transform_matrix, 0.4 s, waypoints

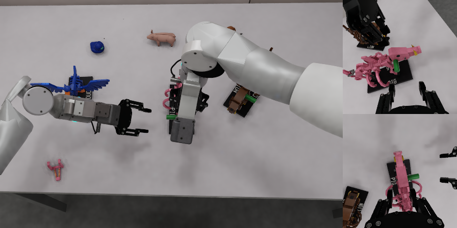R 476 -44 160, -1 7 -100, 18 98 6, 32. L 469 63 112, 3 -85 -52, -93 17 -32, 46. Camera 156 -5 848, 41 0 -91, -3 -100 -1
right matrix: -0.984 0.175 -0.010 0.476 0.174 0.982 0.067 -0.044 0.022 0.064 -0.998 0.160; gripper: 0.032
left matrix: -0.359 -0.933 0.026 0.469 -0.492 0.166 -0.855 0.063 0.793 -0.320 -0.518 0.112; gripper: 0.046

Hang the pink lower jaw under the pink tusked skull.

right matrix: -0.825 0.565 0.031 0.468 0.556 0.799 0.227 -0.115 0.103 0.204 -0.973 0.169; gripper: 0.033
left matrix: -0.628 -0.777 -0.048 0.442 -0.576 0.505 -0.644 0.141 0.524 -0.377 -0.764 0.128; gripper: 0.047
